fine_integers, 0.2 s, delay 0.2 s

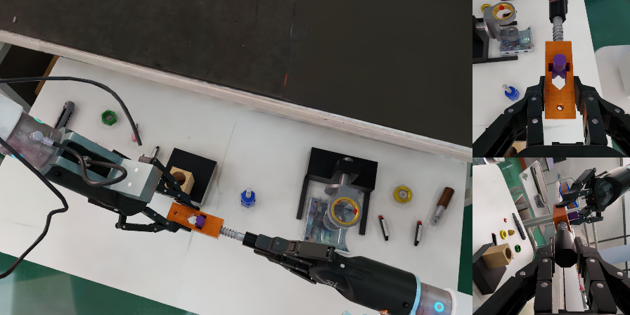R 321 -22 300, 14 99 -4, 26 0 97, 22. L 341 110 303, -9 -71 -69, -99 13 -1, 32. Camera 232 5 931, 34 7 -94, 20 -98 0
32091,-2157,29981,-4355,-21624,-21178,2187,34106,10999,30299,16097,-18528,6986,3202

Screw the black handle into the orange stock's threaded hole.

32166,-1995,29919,-450,-23960,-22897,0,34167,10988,30315,16109,-18517,6979,0
